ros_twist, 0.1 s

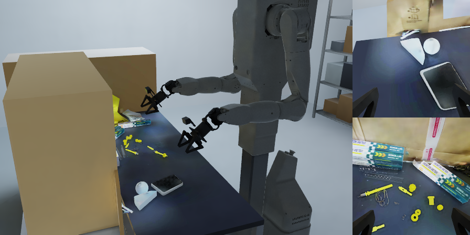R 607 -300 229, 80 -10 -59, 0 -99 16, 89. L 603 279 225, 80 5 -59, -4 -99 -14, 89. Base. Camera 1154 1532 869, -36 -87 -34, -93 38 0

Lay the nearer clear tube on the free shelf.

right_twist: {linear: {x: 0.000, y: 0.000, z: 0.000}, angular: {x: 0.00, y: 0.00, z: 0.00}}
right_gripper: {position: 0.089}
left_twist: {linear: {x: 0.000, y: 0.000, z: 0.000}, angular: {x: 0.00, y: 0.00, z: 0.00}}
left_gripper: {position: 0.089}
cmd_vel: {linear: {x: 0.045, y: 0.022}, angular: {z: 0.00}}
